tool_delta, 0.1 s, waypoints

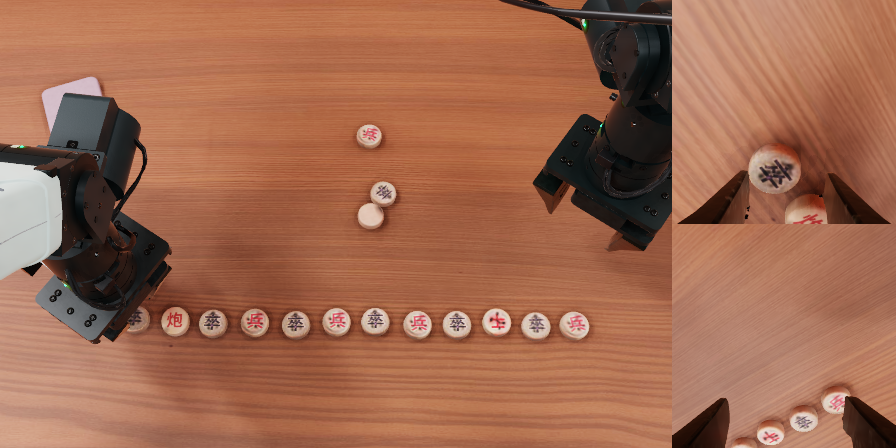R 226 623 312, 0 100 -1, 80 0 -61, 57. L -197 676 250, 0 100 5, 56 -4 83, 33. Camera 707, 0 90 44, 100 0 0

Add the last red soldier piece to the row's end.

R500500500499500500501 L460674456488504614509
